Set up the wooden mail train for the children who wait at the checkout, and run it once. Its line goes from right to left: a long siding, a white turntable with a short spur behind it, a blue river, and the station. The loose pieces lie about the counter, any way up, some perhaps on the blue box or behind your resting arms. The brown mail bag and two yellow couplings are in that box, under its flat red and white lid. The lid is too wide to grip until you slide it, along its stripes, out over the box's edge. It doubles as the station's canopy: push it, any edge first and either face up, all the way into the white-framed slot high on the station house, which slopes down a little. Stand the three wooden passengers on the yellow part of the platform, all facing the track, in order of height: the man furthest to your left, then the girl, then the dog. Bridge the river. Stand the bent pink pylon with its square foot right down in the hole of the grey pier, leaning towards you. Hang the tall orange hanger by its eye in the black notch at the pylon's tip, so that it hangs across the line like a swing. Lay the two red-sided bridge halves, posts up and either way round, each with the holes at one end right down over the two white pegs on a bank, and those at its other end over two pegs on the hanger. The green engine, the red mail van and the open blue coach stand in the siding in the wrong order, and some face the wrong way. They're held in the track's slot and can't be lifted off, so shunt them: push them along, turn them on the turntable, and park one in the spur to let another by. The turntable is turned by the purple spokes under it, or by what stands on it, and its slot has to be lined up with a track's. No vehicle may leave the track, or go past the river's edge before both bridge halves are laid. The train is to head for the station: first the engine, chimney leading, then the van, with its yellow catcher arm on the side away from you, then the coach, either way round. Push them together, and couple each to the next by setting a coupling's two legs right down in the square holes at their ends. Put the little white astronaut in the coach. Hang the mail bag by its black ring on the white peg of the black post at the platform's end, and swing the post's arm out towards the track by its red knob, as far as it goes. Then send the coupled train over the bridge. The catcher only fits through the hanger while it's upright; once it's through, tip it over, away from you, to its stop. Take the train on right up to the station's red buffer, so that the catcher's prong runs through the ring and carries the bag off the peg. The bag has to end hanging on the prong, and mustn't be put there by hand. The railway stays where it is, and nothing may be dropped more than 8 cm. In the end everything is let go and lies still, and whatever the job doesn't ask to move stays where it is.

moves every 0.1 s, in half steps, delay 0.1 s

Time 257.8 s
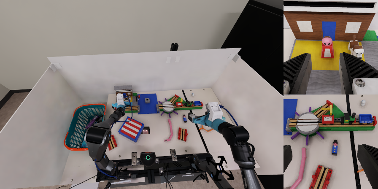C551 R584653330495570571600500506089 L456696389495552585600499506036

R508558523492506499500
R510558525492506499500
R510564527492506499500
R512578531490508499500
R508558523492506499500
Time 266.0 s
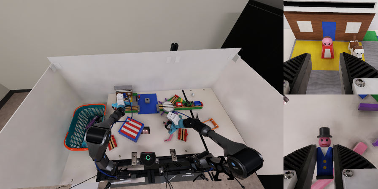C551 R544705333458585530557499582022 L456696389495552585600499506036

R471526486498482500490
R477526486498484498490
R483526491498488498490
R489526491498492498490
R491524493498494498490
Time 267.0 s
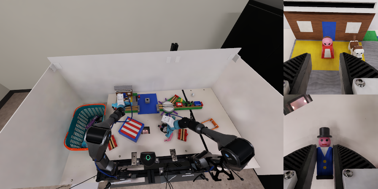C551 R536710331453585523542499591022 L456696389495552585600499506036

R504516494
R504516494
R504516494
R504516494
R504512496
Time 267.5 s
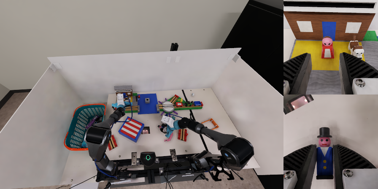C551 R536711330453586522542499591022 L456696389495552585600499506036

R502506498
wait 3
R502502500
R502500500
R502506500
R502512502
R502514502
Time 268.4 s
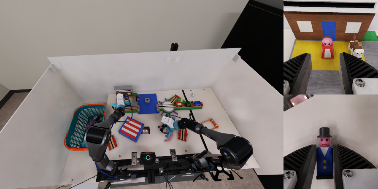C551 R537713330454586522542500591022 L456696389495552585600499506036

R502514502
R500516500
R498514500
R500508500
R500504500
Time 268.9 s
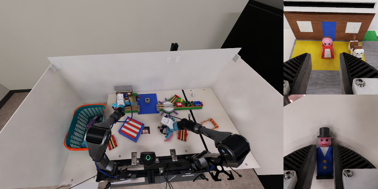C551 R536715330453586522543500590022 L456696389495552585600499506036

R502504498
R502504498
R502504498
R502504498
R502504498
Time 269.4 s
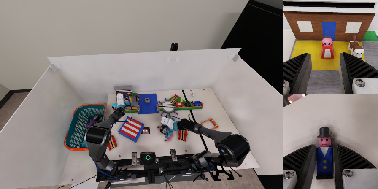C551 R536715330453586522542499591022 L456696389495552585600499506036

R502504498
R502504498
R502504498
R500504498
R500504498
R502504498
R502504498498500500518
R502504498498500500518
R500500498500500500512
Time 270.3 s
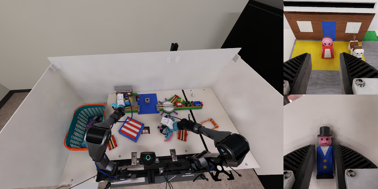C551 R537716329454586521542500591036 L456696389495552585600499506036

R498494502
R498494504
R500494504
R500496504
R508480501
R516466499
R527444492
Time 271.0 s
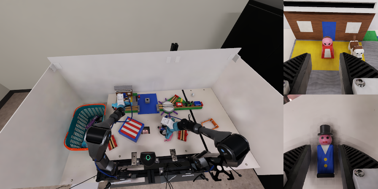C551 R538715330454586523544499590037 L456696389495552585600499506036

R531430482
R519444485
R507466492
R498484498
R496486504
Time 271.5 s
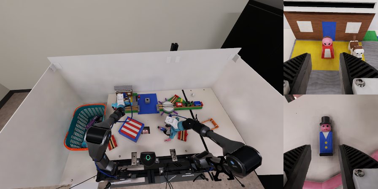C551 R542708327455586522544500590037 L456696389495552585600499506036

R496486504
R496486504
R496488504
R498492502
hold
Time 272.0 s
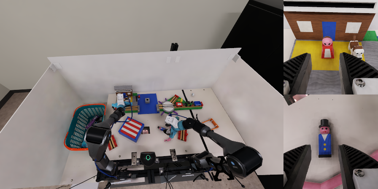C551 R542706328454586522543500590037 L456696389495552585600499506036

hold
hold
hold
hold
R519478510504512504510 L513496491495504488500
R539456517509524509510 L525494482492504473500
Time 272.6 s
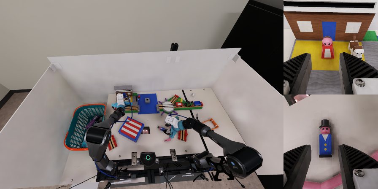C551 R543705328454585523544499590042 L457696389496552585600498506036

R537458515507524509505 L526494480490504471500
R541456513507526509509 L528498476484504469508
R547454512505530508509 L530500472480504468508
R541460511505526508505 L526500476480504470500
R543456513505528508510 L528492476480502470505
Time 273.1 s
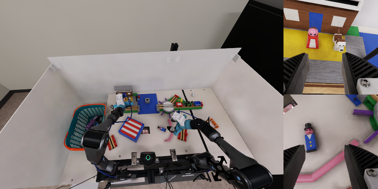C551 R551695332454580537559497581054 L463695384509559580598479504043

R547448518509530511509 L534486475478502470505
R541454517507526509505 L530488478482502475500
R543452519507526511510 L536486477478502474506
R545446520509530513510 L540486473474500474505
R537452517507526511505 L534486475476498478500
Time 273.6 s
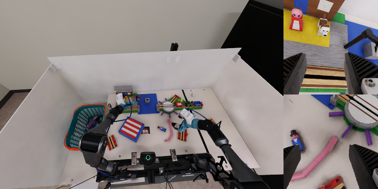C551 R561685336458575551574495568070 L470693379521567571592462508051

R537448519509528513509 L536488471471496484506
R542444521509530513509 L545488465467496485506
R537452519507526513505 L539490469471496488500
R539446519509526513510 L539490465468492493507
R542442521511530515510 L545490461464490497506
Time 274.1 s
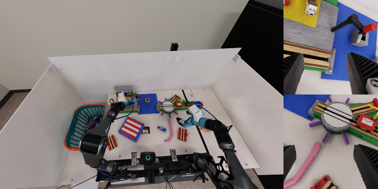C551 R571674340466569564586496550084 L479690373528577557586454521060

R537450519509526513505 L539492467468488499500
R519468512505516510500 L541498459463484505506
R504486506502506506500 L550502452459478509506
R496494502 L535504463469482508500
R496496502 L535508461471478508505
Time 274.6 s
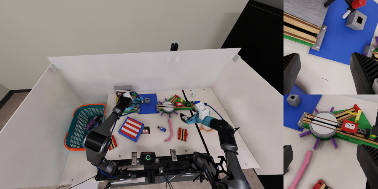C551 R576668342471565570592498540089 L491687365522589540583461540068

R498498502 L543510457471476508505
R496496504 L539510461473478506500
R498498504 L543516457472478500500
L548522454470478496500
L545522459474480496500
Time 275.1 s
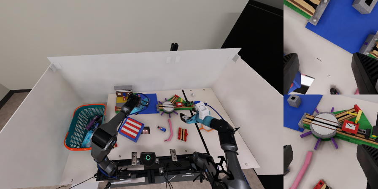C551 R575668342470565570592499540089 L500688357517595528577470556072

L554526454471480490500
L558530450467482483500
L545526459473486484500
L549528458469484484500
L554532452465484481500
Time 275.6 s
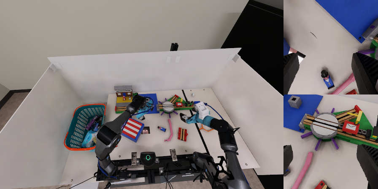C551 R575668342470564570592500540089 L511693349524596514567473569072

L543528459471486486500
L548530456469486486500
L554534450465484485500
L541530457469488490500
L542532455469488492500
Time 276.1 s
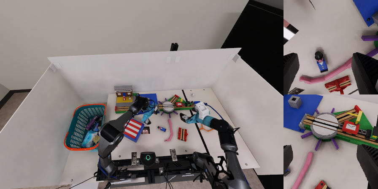C551 R575667342470564570592500540089 L521697343535594501557478579072

L540530457469488492500
L540530457469488492500
L527524468474492494500
L520520472478492496500
L518520473480494498500
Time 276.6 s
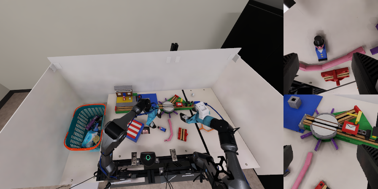C551 R575667342470564570592499540089 L529701337542590489549488587072

L518520473480494498500
L516518475482494499500
L514516477484494499500
L514514479484496499500
L512516479484496499500
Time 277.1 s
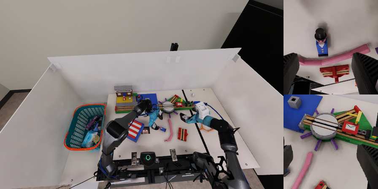C551 R575667342470564570592499540089 L533702334545588484545493589072

L512518479484496499500
L507514483488498499500
L503512486490498501500
L499512488492500503500
L499512490492500503500
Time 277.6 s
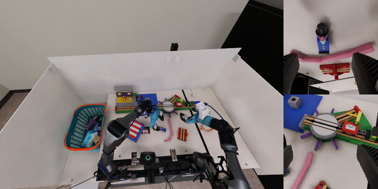C551 R575667342470564570592499540089 L534703333547586481543496590072

L499510490494500502500
L499508492494500502500
L499506492
L499504492
L498502494
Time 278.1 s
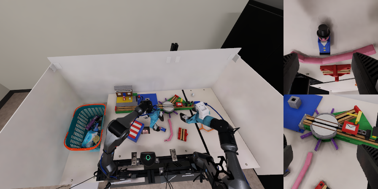C551 R575667342470564570592499540089 L534705332546586480543498590072

hold
hold
hold
hold
L508516495502500502482
L517532489502500504482
